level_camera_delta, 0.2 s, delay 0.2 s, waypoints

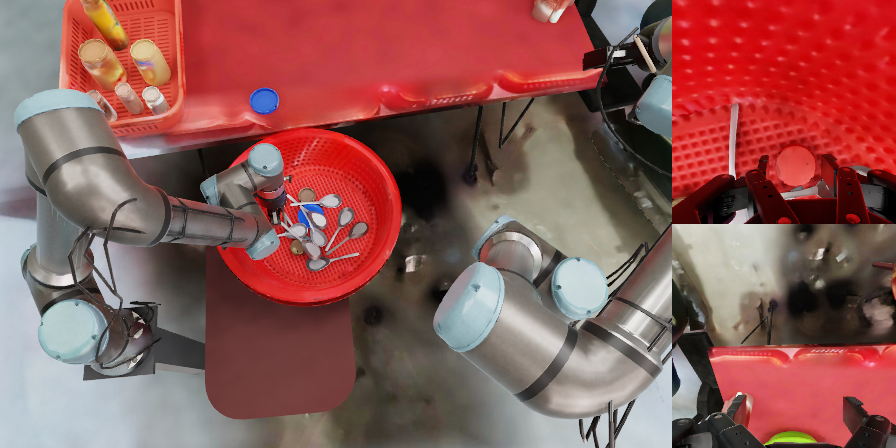R 496 694 567, -4 87 49, -99 1 -11, 87. L -185 1223 474, -7 100 -4, -21 3 98, 53. Camera 1116, -1 94 34, 100 1 0

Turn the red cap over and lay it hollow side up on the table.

L498510500500500501499
